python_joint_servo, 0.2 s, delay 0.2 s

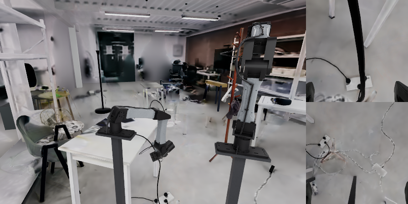R joints -14 77 99 -85 -6 -11, 269 -358 1323, 46 -1 -89, -2 -100 0, 98. L joints -37 194 98 30 -49 -74, 383 177 651, 67 44 -60, 65 -73 19, 85. Camera -707 -110 1425, 92 27 -28, 28 -96 0
right.servo_j([-0.240, 1.339, 1.725, -1.488, -0.107, -0.195])
right.gripper.move(0.098)
left.servo_j([-0.649, 3.383, 1.707, 0.516, -0.857, -1.290])
left.gripper.move(0.085)

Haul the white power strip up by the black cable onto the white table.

left.servo_j([-0.562, 3.505, 1.926, 0.496, -0.803, -1.161])
left.gripper.move(0.059)
